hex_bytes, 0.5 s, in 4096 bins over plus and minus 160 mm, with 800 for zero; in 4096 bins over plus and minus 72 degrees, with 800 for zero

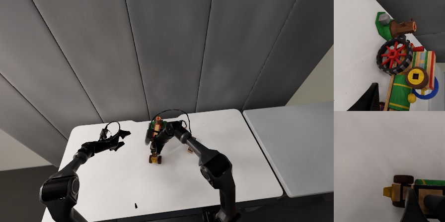R -96 807 433, -52 85 4, 9 1 100, 31. L -264 805 488, 59 53 61, 52 -83 22, 90. Camera 1007, -2 76 65, 100 3 0

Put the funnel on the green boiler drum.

8187F47BA8087FA806FFF800800800800800800171
